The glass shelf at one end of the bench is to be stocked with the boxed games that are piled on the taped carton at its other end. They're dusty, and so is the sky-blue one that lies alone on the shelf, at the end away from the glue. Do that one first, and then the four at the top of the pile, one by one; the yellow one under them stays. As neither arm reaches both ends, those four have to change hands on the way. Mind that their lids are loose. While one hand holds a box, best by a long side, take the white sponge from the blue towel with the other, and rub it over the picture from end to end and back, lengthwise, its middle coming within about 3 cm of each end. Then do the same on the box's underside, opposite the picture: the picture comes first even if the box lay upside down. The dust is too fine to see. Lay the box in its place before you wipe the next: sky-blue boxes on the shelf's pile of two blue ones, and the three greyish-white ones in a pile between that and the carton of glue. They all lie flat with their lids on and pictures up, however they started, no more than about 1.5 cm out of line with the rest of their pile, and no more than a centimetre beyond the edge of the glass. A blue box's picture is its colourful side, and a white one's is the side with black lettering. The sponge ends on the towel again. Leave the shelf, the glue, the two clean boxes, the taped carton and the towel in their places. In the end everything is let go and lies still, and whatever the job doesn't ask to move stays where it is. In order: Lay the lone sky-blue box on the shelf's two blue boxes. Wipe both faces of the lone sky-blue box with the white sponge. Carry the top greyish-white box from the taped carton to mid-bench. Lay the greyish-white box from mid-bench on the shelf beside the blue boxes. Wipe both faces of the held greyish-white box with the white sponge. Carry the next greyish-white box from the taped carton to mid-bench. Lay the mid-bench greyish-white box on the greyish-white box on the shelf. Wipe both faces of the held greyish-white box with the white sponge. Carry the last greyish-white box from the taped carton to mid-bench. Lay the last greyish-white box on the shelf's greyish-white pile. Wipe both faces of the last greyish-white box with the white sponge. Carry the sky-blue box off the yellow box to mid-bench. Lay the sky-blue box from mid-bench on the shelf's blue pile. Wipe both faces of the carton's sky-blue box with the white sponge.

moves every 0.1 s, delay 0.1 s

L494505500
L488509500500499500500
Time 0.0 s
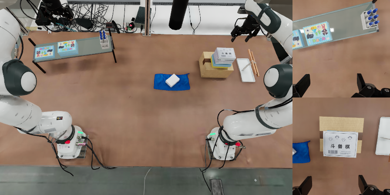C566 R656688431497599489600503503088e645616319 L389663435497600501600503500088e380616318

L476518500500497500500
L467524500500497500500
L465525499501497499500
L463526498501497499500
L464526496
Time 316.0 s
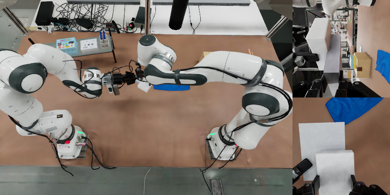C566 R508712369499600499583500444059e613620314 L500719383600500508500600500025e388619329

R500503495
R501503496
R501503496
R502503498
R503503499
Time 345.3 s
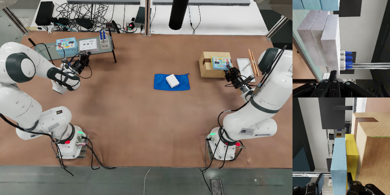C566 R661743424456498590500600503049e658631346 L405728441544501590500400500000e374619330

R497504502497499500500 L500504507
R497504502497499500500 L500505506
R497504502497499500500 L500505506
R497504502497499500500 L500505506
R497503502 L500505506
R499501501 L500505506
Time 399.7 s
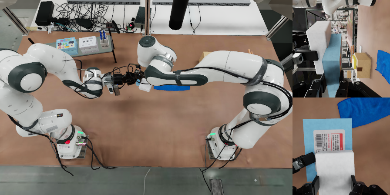C566 R508713369500600501594501466059e614620315 L501719382600500508500600500026e387620329

R509501490
R509502490
R509502491
R508502494
R506502497
R505502499
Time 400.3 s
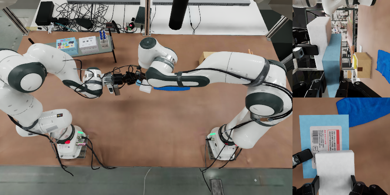C566 R510712367500600501594500467059e615619314 L501719382600500508500600500026e387620330

R504502499
R503502499
R503502499
R503501500
R503501500
R502501500
R502501500
R502501500
R502501500
R502501500
R502501500
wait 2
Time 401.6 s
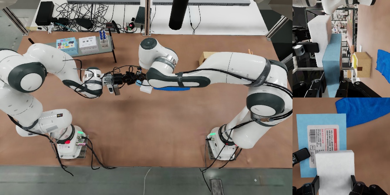C566 R510713367500600501594500467059e616619314 L501719383600500508500600500026e387620330

hold
hold
hold
R501492501
R500484501
R502469502
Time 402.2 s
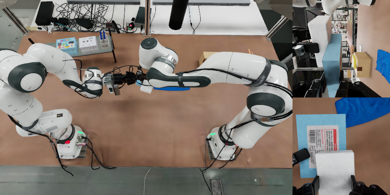C566 R511713367500600501594500466059e616619314 L501719383600500508500600500026e387620330

R502456502
R501447502
R507447509499496501490 L499501499
R514452516499494501490 L499501499
R517461519498493501490 L499501499
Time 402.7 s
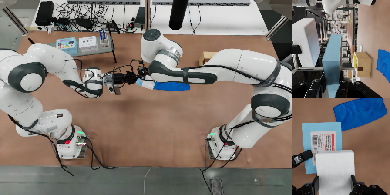C566 R514701369501600502594500466059e619618312 L501719383600500508500600500026e387620330

R523474524498492501490 L499501499507500500490
R527483526498490501490 L499501499514500501490
R530490527498489501490 L499501499521500502490
R523493519498491501490 L499501499517500501490
R525496517497492501490 L498501499525500502490
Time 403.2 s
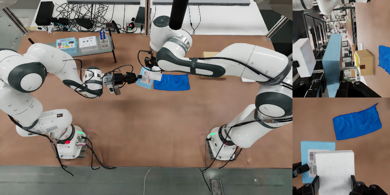C566 R525694380501600502596499474059e624616312 L501719383600500508499599512026e388620330

R526496518498491502490 L498501500534500503490
R530497522498490502490 L498501500542500504490
R523496518498491503490 L498501500535500503490
R523496520498491503490 L498501501536500503490
R523497522499490503490 L498501501539500504490
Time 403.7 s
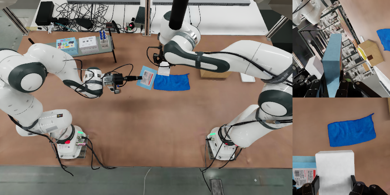C566 R537696388503600501598497482059e627616311 L502719382600500508496586551026e388620330

R527498525499490503490 L498500501544500504490
R521498521499491504490 L498500501535500503490
R522500522499491504490 L498499501537500503490
R522503522499490504490 L498499502540500503490
R525506525499489503490 L498499502546500504490
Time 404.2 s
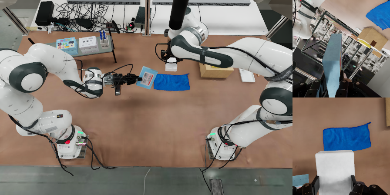C566 R548698397503600500599497490059e630615312 L501719382600500508493553585026e388620330

R518504519500490503490 L498499502536500503490
R516509519500490503490 L498498501537500503490
R515515518500489504490 L498498501540500503490
R518521520500487503490 L498498501546500504490
R513516517500490503490 L498498502535500503490
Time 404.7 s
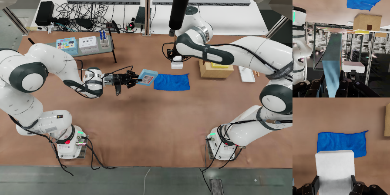C566 R558704405503600500600497501059e631615313 L501720382600500508492504600026e388620330

R510521515500490503490 L498497502536500503490
R505526513500489503490 L498497502540500504490
R504534514500487503490 L498497501546500504490
R500528512499490503490 L498497501535500503490
R498531511499491502490 L498497501536500503490
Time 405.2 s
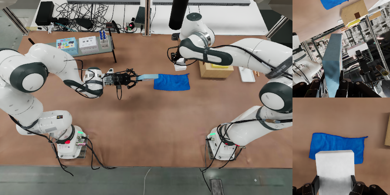C566 R565715409502600501599498512059e632615314 L502720383600500508493456589026e389620330

R494534510499491502490 L497497501539500504490
R492540510500489503490 L497497501545500504490
R492533509500491503490 L497496501536500503490
R492535509499491503490 L497496501537500503490
R492536508499491502490 L497496501540500504490
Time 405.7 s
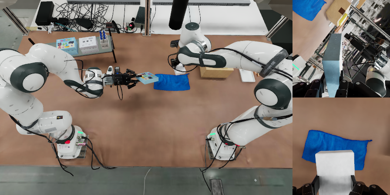C566 R566730409502600500598498522059e629616318 L502720383600500507496420560026e389620330

R491540508500490502490 L497496501546500504490
R490532508500492502490 L497496501537500503490
R490535508500491502490 L497495501530500503490
R490537508500491502490 L497495501524499502490
R490541509500490502490 L497495501524499502490
